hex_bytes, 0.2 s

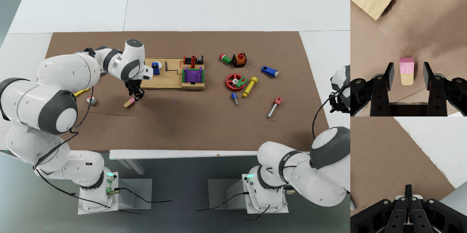R 708 907 444, -1 100 0, 72 1 -70, 0. L -244 1011 588, -18 96 -19, 68 -1 -73, 47. Camera 1049, -2 91 42, 100 2 0

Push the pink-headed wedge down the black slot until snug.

800800800800800800FF67FC80284D800800800792
